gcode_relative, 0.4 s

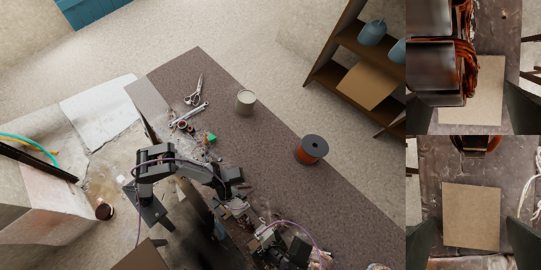R 233 -157 15, 5 63 -77, 100 -8 0, 86. L 249 47 11, -8 -63 -77, -99 11 2, 80. Camera 33 -31 972, 34 38 -86, 74 -67 0

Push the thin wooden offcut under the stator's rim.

T1 G91 G1 X0.5 Y-1.0 Z0.5 A0.1 B0.0 C-0.4 S87.0
T2 G91 G1 X0.3 Y-0.1 Z-0.3 A0.0 B0.0 C0.0 S69.7
